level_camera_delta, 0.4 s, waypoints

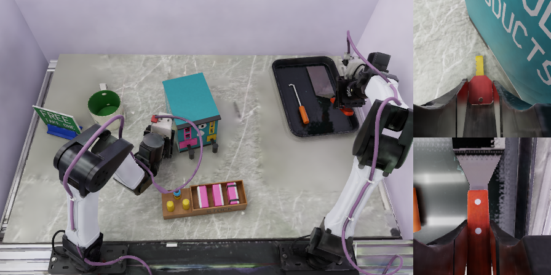R 468 911 662, -9 85 52, 99 4 11, 24. L -113 957 553, 18 35 92, 98 0 -19, 28. Camera 975, 2 87 50, 100 -3 0

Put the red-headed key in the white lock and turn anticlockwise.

R500487498501500501538 L494480468494496501472
